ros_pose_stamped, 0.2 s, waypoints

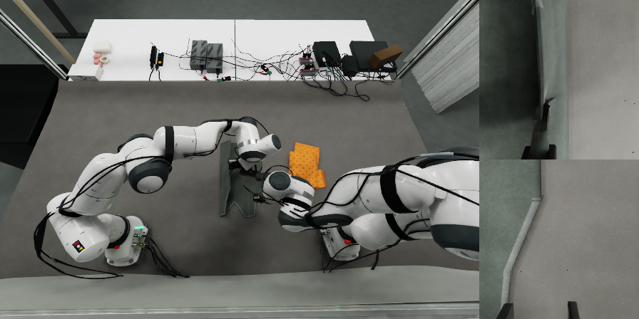R 122 -154 93, 0 0 -100, 0 -100 0, 40. L 315 16 64, 0 56 -83, -3 83 56, 12. Camera -63 -5 1060, 39 -2 -92, -2 -100 2
right_pose: {position: {x: 0.1220, y: -0.1536, z: 0.0930}, orientation: {x: 1.000, y: -0.001, z: -0.001, w: 0.001}}
right_gripper: {position: 0.0401}
left_pose: {position: {x: 0.3154, y: 0.0159, z: 0.0638}, orientation: {x: -0.015, y: 0.957, z: 0.291, w: 0.004}}
left_gripper: {position: 0.0120}

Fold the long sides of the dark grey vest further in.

right_pose: {position: {x: 0.1220, y: -0.1537, z: 0.0930}, orientation: {x: 1.000, y: -0.001, z: -0.001, w: 0.001}}
left_pose: {position: {x: 0.3131, y: 0.0166, z: 0.0799}, orientation: {x: -0.004, y: 0.956, z: 0.294, w: -0.003}}
left_gripper: {position: 0.0000}
